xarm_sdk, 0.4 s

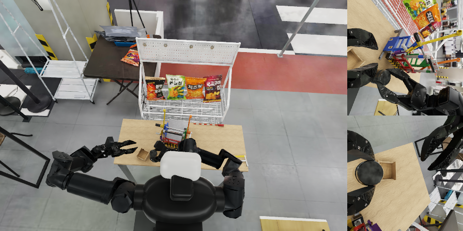R 343 161 123, 31 63 -71, 89 -45 0, 55. L 369 273 192, 38 -82 -43, -91 -42 0, 34. Camera -125 42 1408, 52 -1 -85, 2 -100 3
right.set_servo_cartesian([342.5, 160.7, 123.3, -179.6, -44.5, 63.0])
right.set_gripper_position(506)
left.set_servo_cartesian([369.4, 272.9, 192.2, -179.7, -64.8, -65.5])
left.set_gripper_position(307)

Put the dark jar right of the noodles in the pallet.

right.set_servo_cartesian([355.5, 206.0, 118.5, -180.3, -44.7, 64.2])
right.set_gripper_position(129)
left.set_servo_cartesian([369.2, 272.7, 192.1, -179.7, -64.9, -65.5])
left.set_gripper_position(306)
